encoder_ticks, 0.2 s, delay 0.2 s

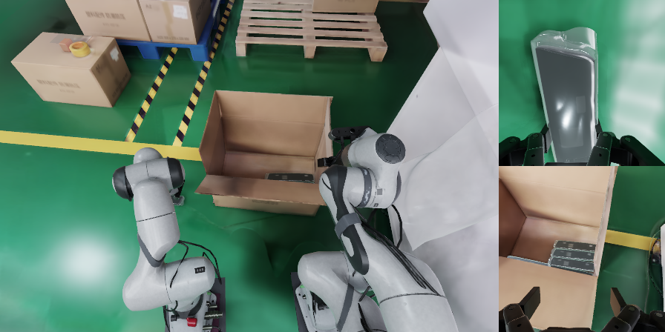R joints -3 -65 -8 -162 -2 127 -9, 349 -300 583, 50 2 -87, 2 -100 -1, 88. L joints 11 60 8 -103 28 163 90, 553 476 14, -5 26 -96, -98 19 10, 52. Camera -166 18 1354, 56 -2 -83, -6 -100 -2
2012,1312,1960,203,2024,3490,1941,88,2176,2728,2145,873,2365,3900,3070,52

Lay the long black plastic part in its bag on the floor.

2012,1312,1960,203,2024,3490,1941,88,2174,2740,2146,887,2369,3895,3067,12
